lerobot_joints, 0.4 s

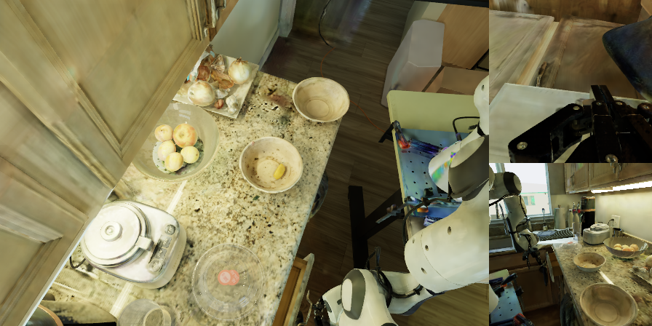R joints 55 57 -7 -105 -41 159 104, 399 410 -126, 24 -20 -95, 26 95 -14, 3. Camera 622 471 961, 3 -45 -89, -100 -8 0
{"j1.pos": 54.9, "j2.pos": 57.2, "j3.pos": -6.8, "j4.pos": -105.3, "j5.pos": -41.3, "j6.pos": 158.6, "j7.pos": 104.3, "grip.pos": 4}

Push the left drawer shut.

{"j1.pos": 57.3, "j2.pos": 63.0, "j3.pos": -12.8, "j4.pos": -96.6, "j5.pos": -43.8, "j6.pos": 155.6, "j7.pos": 104.7, "grip.pos": 19}
